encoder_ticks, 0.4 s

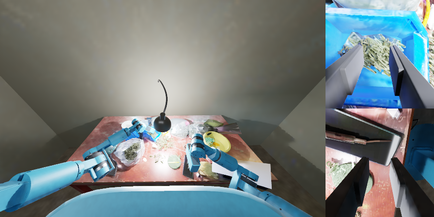R joints 135 -89 30 98 43 -116 -16, 370 -183 102, 1 -1 -100, -100 0 -1, 24. L joints -130 -96 140 -59 -17 57 -16, 712 122 92, 48 -29 -83, -53 -85 0, 29. Torso joints 291. Base. Camera 53 0 798, 83 0 -55, 0 -100 -1
3582,1032,2384,3168,2537,724,1861,24,574,954,3638,1381,1855,2699,1871,29,291,0,0,2048

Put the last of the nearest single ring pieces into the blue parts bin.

3582,1032,2384,3168,2537,724,1861,24,628,1041,3641,1159,1858,2813,1836,29,291,0,0,2048
